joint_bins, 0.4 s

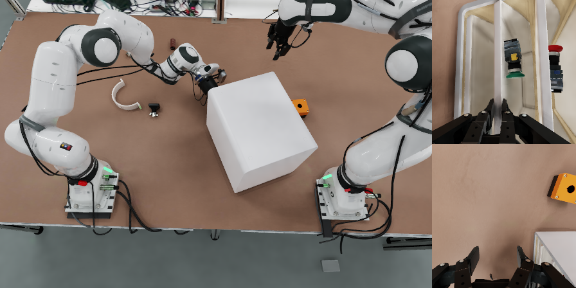R joints 17 8 10 -115 12 125 88, 511 -226 235, -6 17 -98, -93 -37 -1, 63. L joints -19 52 -26 -96 -51 109 50, 291 -33 94, -76 -58 -29, -26 -14 96, 15. Camera -303 7 1066, 41 0 -91, 3 -100 1

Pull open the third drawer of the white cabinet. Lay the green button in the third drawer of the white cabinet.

127 128 129 128 128 128 128 179 129 128 126 128 130 129 127 1
